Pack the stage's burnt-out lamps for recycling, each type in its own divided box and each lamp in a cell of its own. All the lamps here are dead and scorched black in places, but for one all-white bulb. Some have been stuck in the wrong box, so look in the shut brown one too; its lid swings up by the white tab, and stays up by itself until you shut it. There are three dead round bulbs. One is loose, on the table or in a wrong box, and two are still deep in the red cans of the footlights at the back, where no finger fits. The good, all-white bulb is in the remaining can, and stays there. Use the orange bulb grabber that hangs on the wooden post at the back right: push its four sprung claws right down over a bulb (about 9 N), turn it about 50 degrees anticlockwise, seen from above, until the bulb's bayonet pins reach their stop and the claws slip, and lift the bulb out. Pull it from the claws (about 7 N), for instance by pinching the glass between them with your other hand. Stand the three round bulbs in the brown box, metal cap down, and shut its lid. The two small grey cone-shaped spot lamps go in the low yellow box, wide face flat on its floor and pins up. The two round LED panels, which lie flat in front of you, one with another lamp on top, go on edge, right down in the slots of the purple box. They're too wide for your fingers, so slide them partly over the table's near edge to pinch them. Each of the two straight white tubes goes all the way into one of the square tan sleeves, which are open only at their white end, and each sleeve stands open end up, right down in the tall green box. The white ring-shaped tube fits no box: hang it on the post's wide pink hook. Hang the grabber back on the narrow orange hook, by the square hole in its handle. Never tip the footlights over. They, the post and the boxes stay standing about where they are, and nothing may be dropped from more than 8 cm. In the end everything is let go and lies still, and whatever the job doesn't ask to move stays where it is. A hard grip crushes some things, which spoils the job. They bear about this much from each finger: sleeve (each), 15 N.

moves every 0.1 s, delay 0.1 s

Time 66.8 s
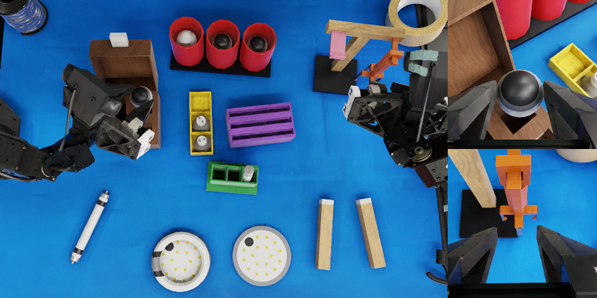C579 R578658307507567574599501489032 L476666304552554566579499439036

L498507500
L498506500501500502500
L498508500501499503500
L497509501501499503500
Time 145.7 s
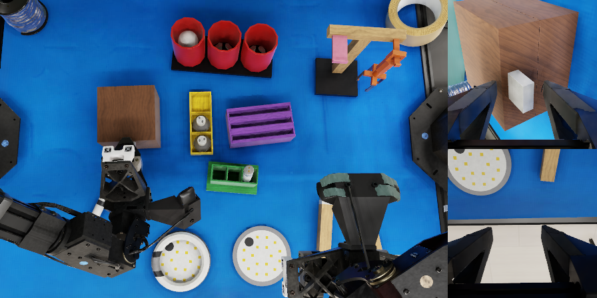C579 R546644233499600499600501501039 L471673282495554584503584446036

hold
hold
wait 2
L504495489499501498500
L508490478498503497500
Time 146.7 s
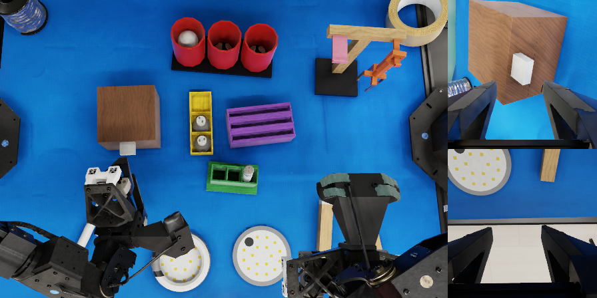C579 R544645232499600499600501501039 L470658268516562577531571437036

R452530494 L478461482475499462500
R437540495500499499500 L478464484472500463500
R431549499 L478470487472500468500
R432554503 L479475489472500472500
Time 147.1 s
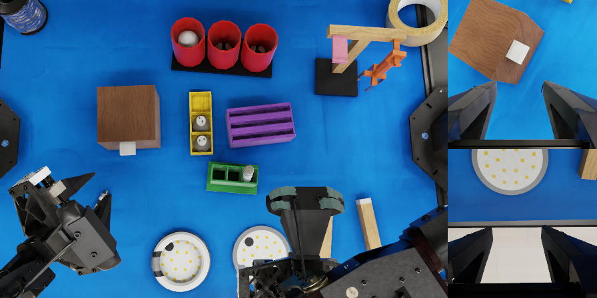C579 R527656229499600499600501502039 L463647262542570558555532422036

R440554506 L483484493478500480500
R447552510 L487489496483501485500
R460542509 L492496499492501493500
R470534509500501500500 L497500500497502498500
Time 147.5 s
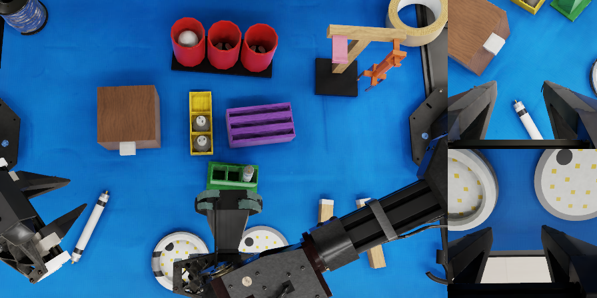C579 R508673231500600499600500501039 L458641259557571542559499419036

R483518505 L499504502
R491508503500499500500 L499504502
R495501501 L499504502
R498501502 L499504502
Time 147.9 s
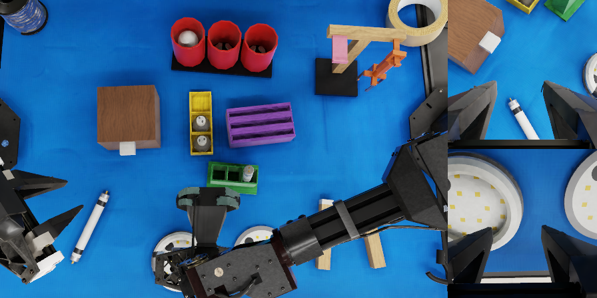C579 R504678231500600499600500501039 L458641259558571541559499419036

R498500502 L500503502
R499500503 L500502501
R499500503
R499500502
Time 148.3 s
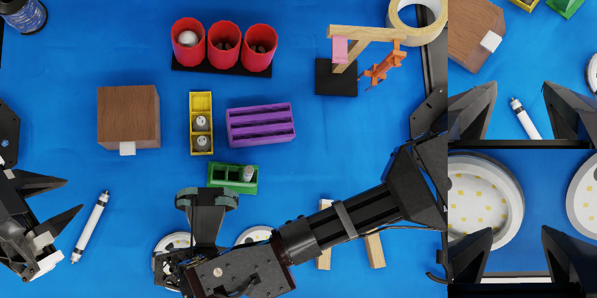C579 R504678232500600499600500501039 L458642260558571541558500419036

hold
hold
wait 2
R502506501
R504512502501500499500
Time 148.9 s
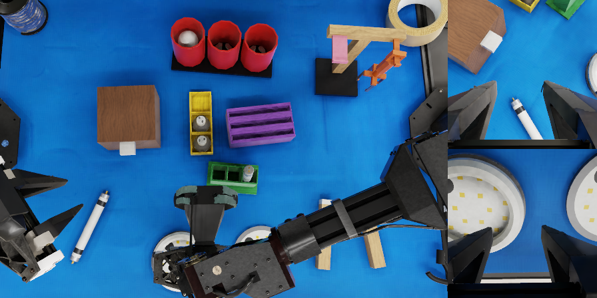C579 R504678232500600499600500501039 L458642260558571541558500419036

R505517503
R505518503
R504518503
R504515502
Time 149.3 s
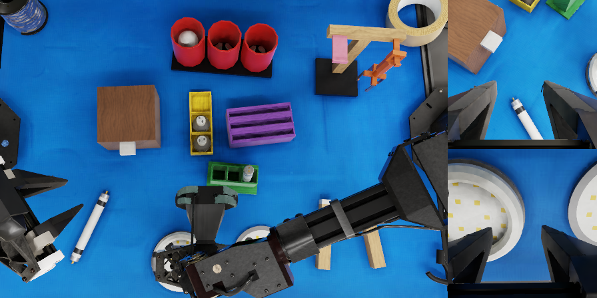C579 R504683232500600499600500501039 L458642260558571541558500419036

R503514503
R503513502
R502513503
R502511502
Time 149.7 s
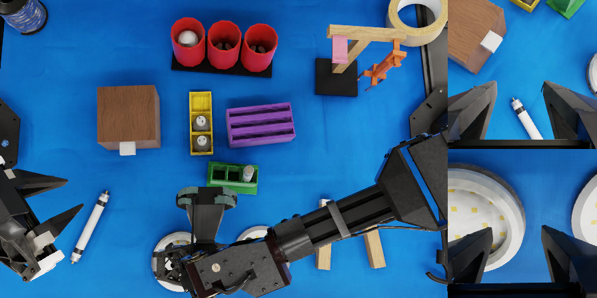C579 R504686232500600499600500501039 L458642260558571541558500419036

R501507501500500500500
R501505501
R502504501
R503504502
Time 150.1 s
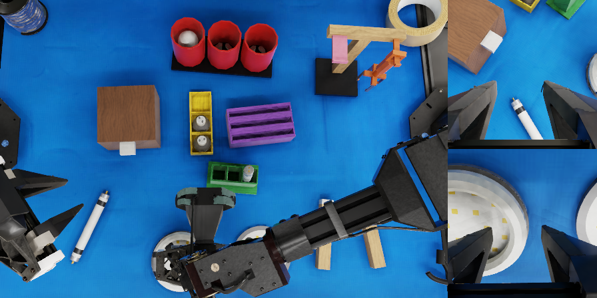C579 R503686232499600499600501502039 L458642260558571541558500419036

R503504502
R503504502
R503504502500500499492
R502503502500500499492
R501501501500500500484
R501500501500500500484
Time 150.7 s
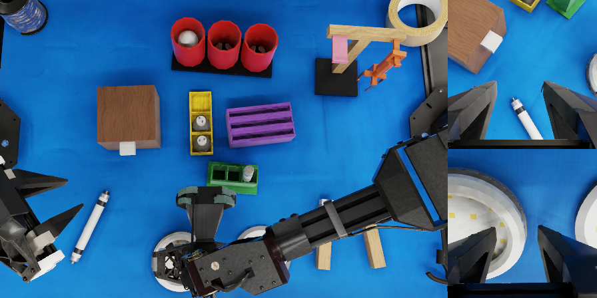C579 R504687233500600499600500502025 L458642260558571541558500419036

R501501500500500500484
R500499499500500500487
R500498499500500500490
R500499499500500500493
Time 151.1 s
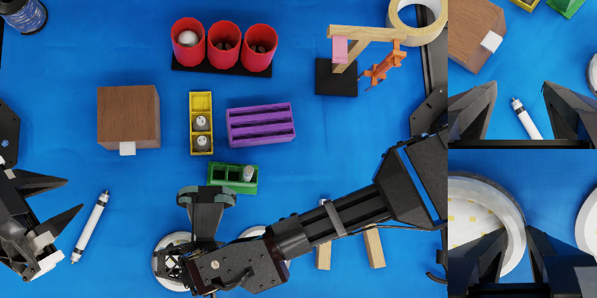C579 R504688233500600499600500501014 L458642260558571541558500419036

R500498499500500500494
R500499500500500500494
hold
hold
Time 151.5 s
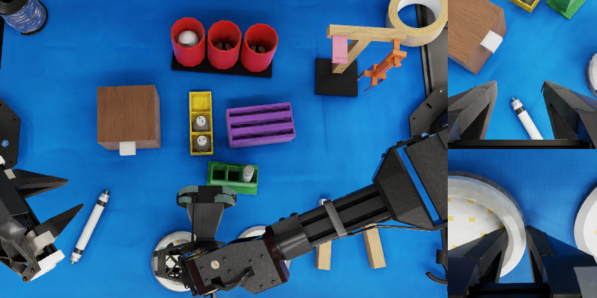C579 R504687233500600499600500501014 L458642260558571541558500419036

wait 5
R497488498499500502490
R494477497499500503490
R508454496505502499490
R522433495511503495490
R542426496521505491490
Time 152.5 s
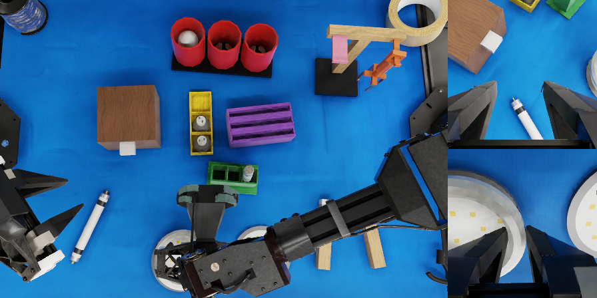C579 R507678234504600505600496498014 L458642260558571541558500419036

R555430496528505489490
R562438507533505489490
R564442518535505490490
R561449535536504492490
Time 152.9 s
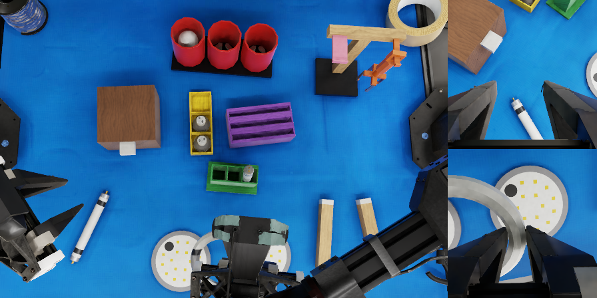C579 R528657236519589540598484489014 L458642260558571541558500419036

R561456546538503493490
R556465557538501495490
R553472563538499497490
R548482568537496499490
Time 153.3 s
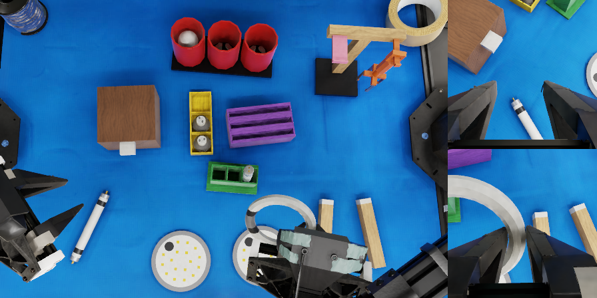C579 R549644257525558577597485480014 L458642260558571541558500419036

R544490571536494500490
R538499574534492501490
R534506576531491501490
R527513573528490502490
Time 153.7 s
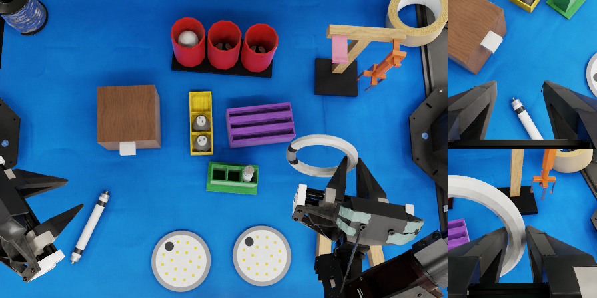C579 R561643279518529594598493484014 L458642260558571541558500419036

R523517570525490502490
R518518560520491501490
R514517550516492500490
R508511531510495499490
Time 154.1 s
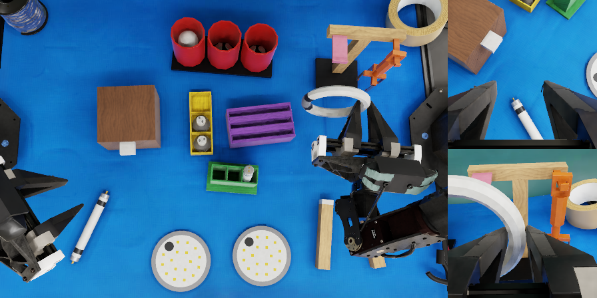C579 R567648300507506600600502493014 L458642260558571541558500419036

R504507515506497498490
R502504506504499497490
R502503503503499497490
R503503503503500497490
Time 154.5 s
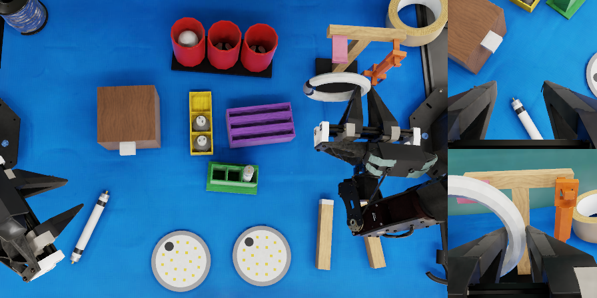C579 R567650303505503600600502495014 L458642260558571541558500419036

R502502503503500498490
R502501502
R501500502
R501500501
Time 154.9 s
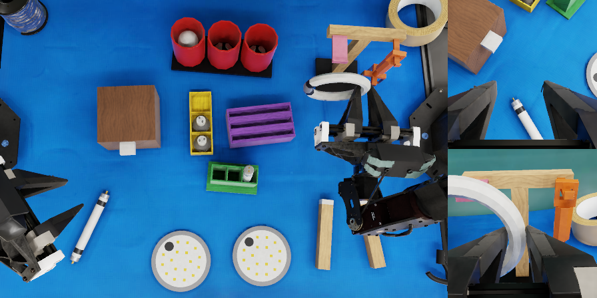C579 R567650304505501600600500495014 L458642260558571541558500419036

hold
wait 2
R504500509500501499490
R508500518501503499490
R508500526501503499490
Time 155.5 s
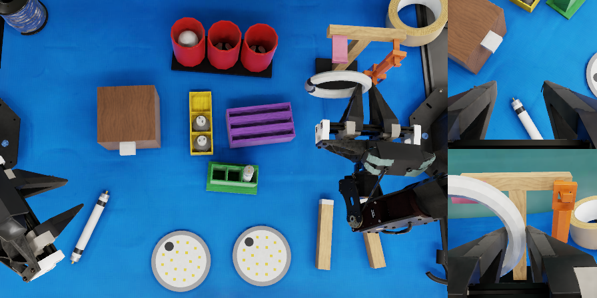C579 R569650306506499600600499494014 L458642260558571541558500419036

R506500528
R503499520499501501490
R500500516
R499500515
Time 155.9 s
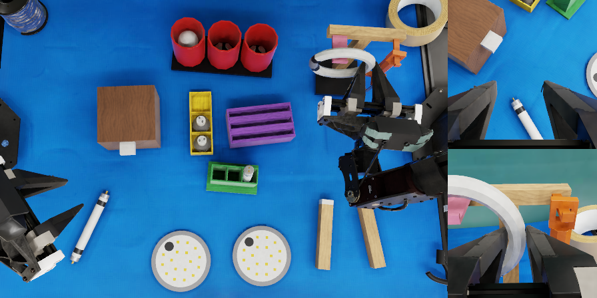C579 R570650314508498600600498492014 L458642260558571541558500419036

R499500514
R497502509499498501490
R495504503499497501490
R495506500500497500490
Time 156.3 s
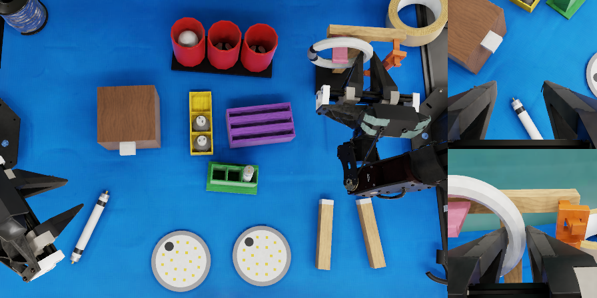C579 R569651318507499600600499493014 L458642260558571541558500419036

R496507500
R498509500
R499508499
R499506499499499501490
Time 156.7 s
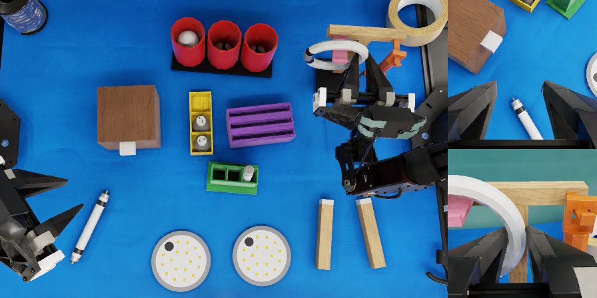C579 R568654318506498600600499494014 L458642260558571541558500419036

R499504500498500502490
R500502499499500502515
R500501499499500501515
R500501499499500500512
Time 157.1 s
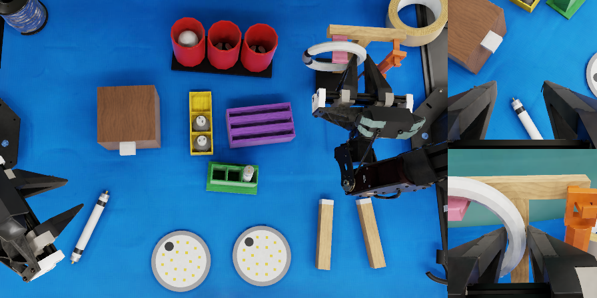C579 R568654318505499600600500495026 L458642260558571541558500419036

hold
hold
hold
hold
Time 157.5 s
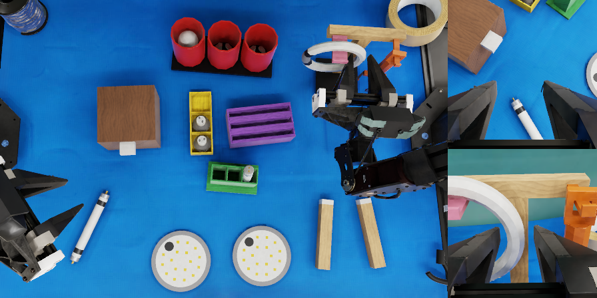C579 R568654318506500600600500494027 L458642260558571541558500419036

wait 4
R494500489500498501500 L517499497500498497500
R490501478500496502500 L535497493501497495500
R504505468493504495500 L561497492501495491500
R521508465486514488500 L578498493501495489500
R534514475476520483500 L587504499501495489500
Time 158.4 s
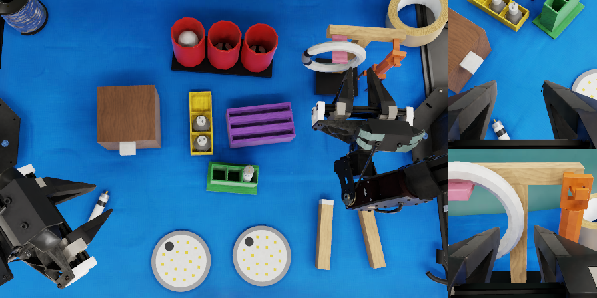C579 R571656310511506599599492489027 L475642258561565545561498421036

R540516485470522482500 L589508505502496490500
R539521485465522484505 L583512512502497492500
R537523482463522486505 L577513516502497493500
R531524473461520490500 L558512518501496495500
